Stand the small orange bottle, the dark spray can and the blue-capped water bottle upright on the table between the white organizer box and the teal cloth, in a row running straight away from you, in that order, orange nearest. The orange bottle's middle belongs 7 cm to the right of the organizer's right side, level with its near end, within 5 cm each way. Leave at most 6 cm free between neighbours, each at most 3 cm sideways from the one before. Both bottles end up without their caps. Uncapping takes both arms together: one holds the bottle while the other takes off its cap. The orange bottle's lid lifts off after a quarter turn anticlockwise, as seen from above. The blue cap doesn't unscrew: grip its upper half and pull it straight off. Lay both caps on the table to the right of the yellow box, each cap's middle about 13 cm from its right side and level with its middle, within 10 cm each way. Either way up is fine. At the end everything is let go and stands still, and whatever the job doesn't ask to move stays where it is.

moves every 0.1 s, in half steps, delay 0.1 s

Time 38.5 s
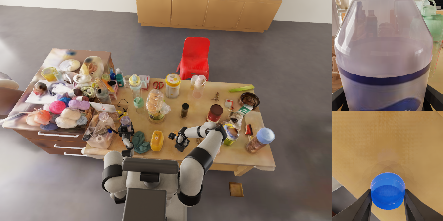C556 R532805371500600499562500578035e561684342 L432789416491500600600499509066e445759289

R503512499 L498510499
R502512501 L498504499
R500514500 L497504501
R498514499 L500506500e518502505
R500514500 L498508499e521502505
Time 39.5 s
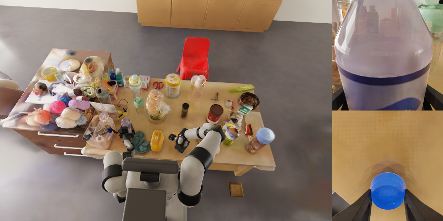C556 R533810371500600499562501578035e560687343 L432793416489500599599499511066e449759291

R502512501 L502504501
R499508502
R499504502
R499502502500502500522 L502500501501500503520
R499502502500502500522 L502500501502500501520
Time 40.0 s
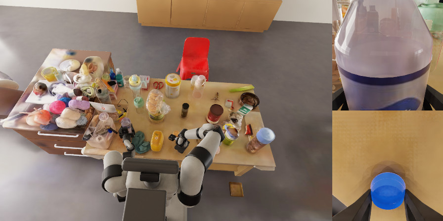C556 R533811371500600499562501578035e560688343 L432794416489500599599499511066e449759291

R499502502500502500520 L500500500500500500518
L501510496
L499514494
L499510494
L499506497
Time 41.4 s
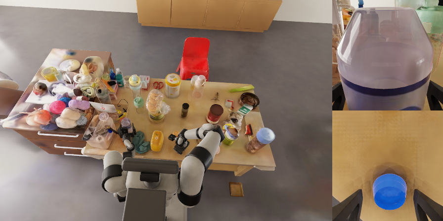C556 R532811371499600499563501578056e560688342 L432793415489499599599500511084e449759291

R506472506506502502500 L501498474
R505474511505502503500 L502498475
R507474512507502504500 L506496473502502501500
R507472514507502504500 L506496470502504501500
R507472514507502504500 L504496469
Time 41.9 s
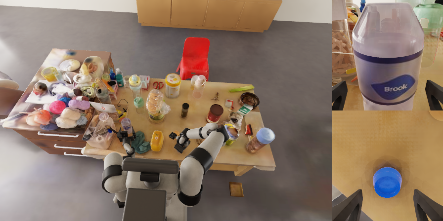C556 R532805372496600504565500576056e563684341 L432793408489500599599500511084e450759284

R507474514507502504500 L503494471501504498500
R505474513506502506500 L505494472
R504474512504502505500 L506494470502504501500
R503478509505502503500 L504496476
R502482516504502505508 L503494478503506499494
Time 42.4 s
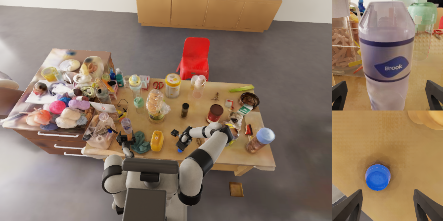C556 R534799375492599509567499575056e566679338 L433794400492501600600501508084e449758276

R504484522504502505508 L504492476503508499494
R507482529507502504505 L503492471503508499500
R510482531507504504500 L501496470501508498500
R511482529507502504500 L501494470502508501500e469490471
R513482531507502504500 L500492471502510501500e463488473
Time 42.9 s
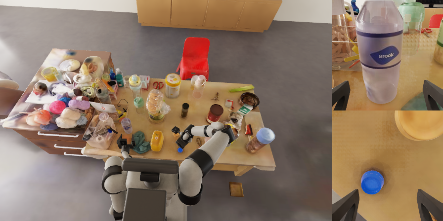C556 R534797380488599512569500573063e567677338 L434794394499500600600499501078e447756270

R513482531507502504500 L500494471502510501500
R511482529508502503500 L502494472503508499500
R511482529506502502506 L504494473503508499494
R510482531507502504506 L499494473502508501494
R514482533507502504500 L499492473502510501500e461486479
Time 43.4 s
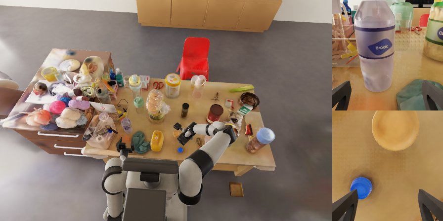C556 R536794387484597517571500571068e568676337 L435794387508500600600500492072e440754264

R515482532507502504500 L502492472502510501500e457484481
R513482531507502504500 L502494472502510501500
R510482531508502503500 L502494472501508498500
R510482531508502503500 L504496473501510498500
R510486524505500503500 L501492481503508499500e467486492
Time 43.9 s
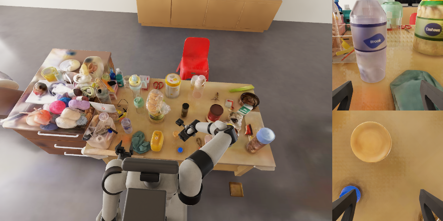C556 R537791393481596522572499569069e568675336 L436794379517500599599499483072e434750259

R512486525505500503505 L499492487e463488497
R513484528505502503505 L498494489502504501500
R510480531507502504500 L502496487
R511482529507502504500 L500496486501504498500
R513482528508502503500 L502494487501504498500e472488498
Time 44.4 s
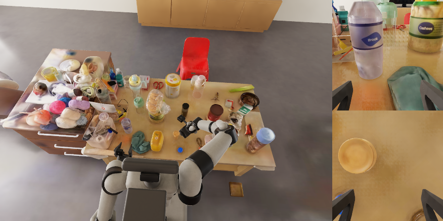C556 R539788399478594525574500568073e569675336 L436794376520500598598500480072e429748258

R513482531508502503500 L502492489503506499500e466486501
R511484529507502504500 L502492489
R510486524 L503494492
R509488518503502502506 L501496496e477492506
R509488523505502503506 L500494500e469490510
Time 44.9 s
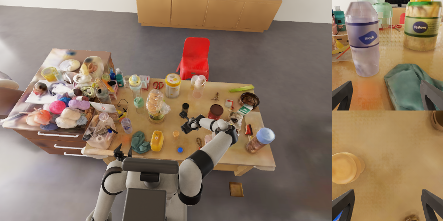C556 R541785405475592530575499566074e569675336 L436794373523500597597500477072e425746257

R510484528507502504500 L499494502
R511486527507502504500 L495494504
R510488524504502505500 L496496502
R512488525504502505500 Le472492513
R512488525507502504500 Le466490518
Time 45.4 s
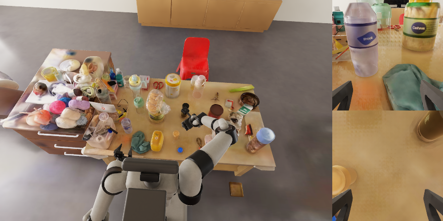C556 R543780413472589536577499563078e569675336 L436793373522499597597499478072e421745258

R506492516
R506492516503500502506
R510490521505500503506
R511486527507502504500e506510499 Le472490517
R508488524504502505500 Le468488519
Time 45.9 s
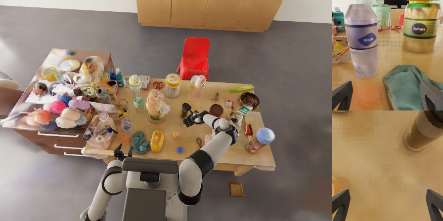C556 R544777419470586541579498562083e569675336 L436793373522499597597499478072e417744260

R510492521502502504500
R514494522503502502500
R509490523505502503500
R502492516
R500492517504498505505 Le482492512
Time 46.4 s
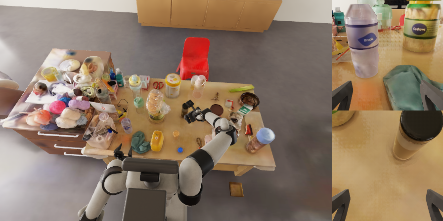C556 R547775425469584544581499559083e569677337 L436793373523499597597500477072e414743262

R504492519504500505505 Le481492514
R508490520505502503500
R503492517
R499494516503500502500
R500494514503500502500
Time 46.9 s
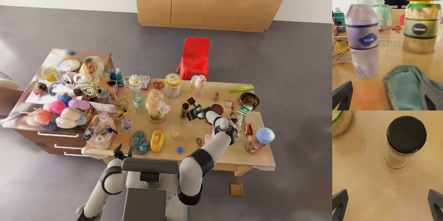C556 R549773429467581548582499558088e568678338 L436793374523499597597500477072e412742263

R501494513503498502500
R502494511502498504500
R502494511
R502496508502500501500
R500498507
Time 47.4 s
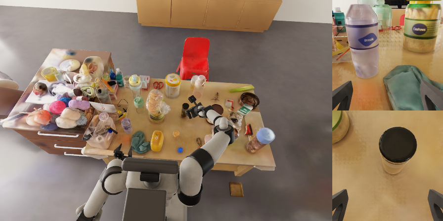C556 R550771433465580550582500557088e568679339 L436793373523499597597500477072e412742264

R500498507502500501500 Le491496506
R502496508 Le491496506
R502496508503500502500
R502496508
R500496507
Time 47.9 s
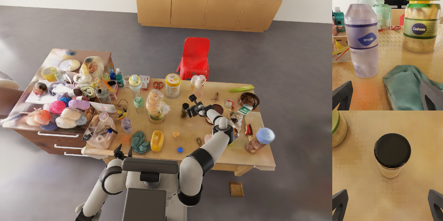C556 R550770435465578551583500556088e567679339 L436793373523499597597500477072e411742264

R502496508
R500496510502498501500
R500496507
R502498504502500501500
R499498504
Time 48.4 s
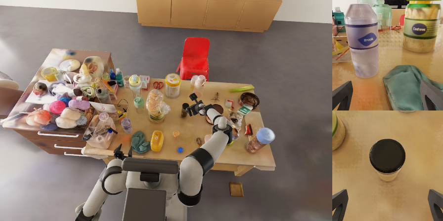C556 R551769437464577552583501556088e566680340 L436793373523499597597500477072e411742264

hold
hold
hold
hold
R494508506
R489516512
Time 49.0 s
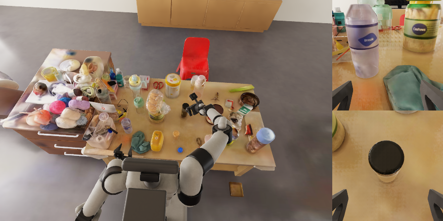C556 R551769438464577553583500556088e566680340 L436793373523499597597500477072e411742264

R487520513
R482520512500498500495
R485520514500498500495
R484522516
R484522513
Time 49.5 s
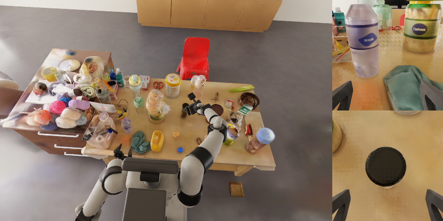C556 R548773442464577553583500556083e562685343 L436793373523499597597500477072e411742264

R485522512
R489516509
R492514509
R490514508
R490514508
